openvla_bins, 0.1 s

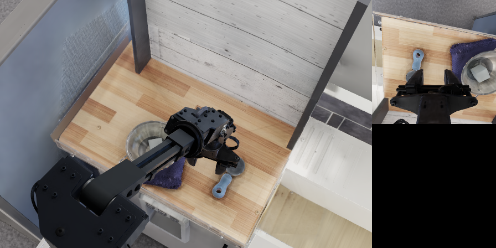R 37 65 811, -1 43 90, -94 -30 13, 36. Camera 819, 0 -43 -90

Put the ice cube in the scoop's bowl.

120 123 128 129 123 115 179
